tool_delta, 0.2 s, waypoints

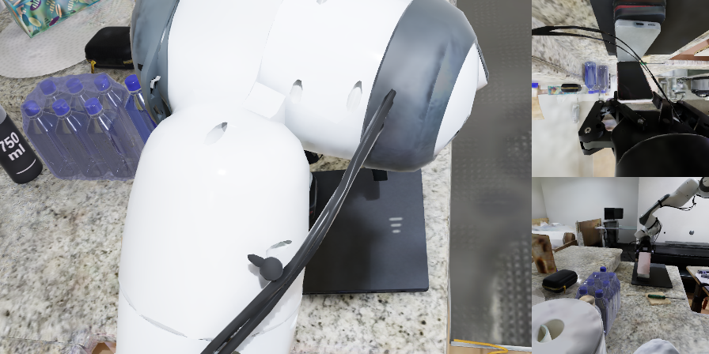R -157 623 700, -92 36 13, -14 -1 -99, 76. Camera 789, -17 69 70, 97 24 0

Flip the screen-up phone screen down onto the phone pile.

R528498495499509499460
